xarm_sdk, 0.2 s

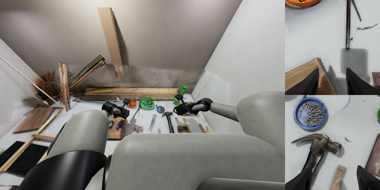R 432 -220 125, 46 21 -86, 43 -90 0, 56. L 417 194 84, 37 -24 -90, -45 -89 6, 34. Base. Camera 63 61 677, 70 0 -72, 0 -100 0
right.set_servo_cartesian([431.7, -220.3, 124.7, 180.0, -30.4, 25.2])
right.set_gripper_position(526)
left.set_servo_cartesian([416.9, 194.1, 84.3, 176.5, -26.0, -25.1])
left.set_gripper_position(318)
base.move(0.0, 0.0, 0.0)

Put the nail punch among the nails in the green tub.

right.set_gripper_position(534)
left.set_servo_cartesian([428.3, 167.2, 79.3, 176.5, -26.3, -26.6])
left.set_gripper_position(235)
